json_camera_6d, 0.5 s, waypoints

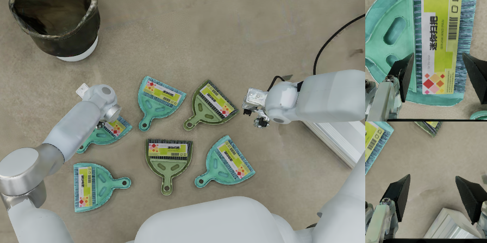R 241 -27 1334, -3 5 100, 33 -94 5, 55. L -267 -7 1484, -13 17 98, 68 -70 21, 55. Camera 1473, 0 -25 -97
{"right": {"position": [0.241, -0.027, 1.334], "rotation": [-0.944, -0.329, -0.018, 0.328, -0.943, 0.055], "gripper": 0.055}, "left": {"position": [-0.267, -0.007, 1.484], "rotation": [-0.723, -0.690, 0.026, 0.678, -0.703, 0.215], "gripper": 0.055}}

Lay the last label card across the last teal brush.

{"right": {"position": [0.241, -0.027, 1.334], "rotation": [-0.944, -0.328, -0.018, 0.327, -0.944, 0.053], "gripper": 0.055}, "left": {"position": [-0.347, 0.022, 1.402], "rotation": [-0.724, -0.689, 0.017, 0.682, -0.713, 0.165], "gripper": 0.055}}
